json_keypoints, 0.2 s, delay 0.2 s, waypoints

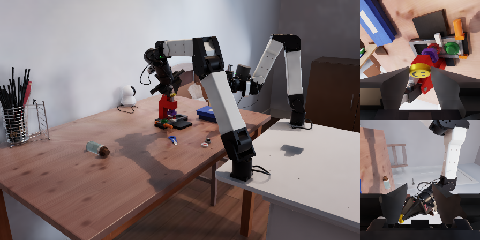R 270 -12 216, 11 98 14, 1 -14 99, 44. L 441 70 167, 12 -57 -81, 43 76 -48, 29. Camera -343 1109 502, 55 -77 -33, -81 -58 1
{"right": {"points": [256.1, -130.4, 199.9, 269.5, -7.8, 184.8, 270.1, -16.8, 248.0]}, "left": {"points": [426.0, 139.2, 264.7, 451.4, 89.1, 155.8, 430.1, 51.7, 179.1]}}

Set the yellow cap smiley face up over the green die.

{"right": {"points": [256.2, -130.4, 200.1, 269.4, -7.9, 183.9, 270.6, -16.7, 248.1]}, "left": {"points": [446.3, 125.6, 237.9, 476.0, 68.3, 136.2, 462.1, 55.0, 141.6]}}
